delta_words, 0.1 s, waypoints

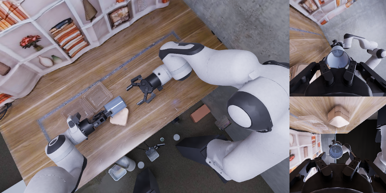R -61 842 220, -80 14 -58, 58 -2 -81, 85. L -172 839 148, 80 0 60, 28 -89 -37, 67. Camera 1042, 0 97 25, 100 0 0

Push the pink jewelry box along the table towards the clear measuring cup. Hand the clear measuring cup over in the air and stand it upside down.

R left 3 down 4 away 3 tipnear 3 tipleft 5 L right 12 down 4 away 7 tipaway 0 close 40
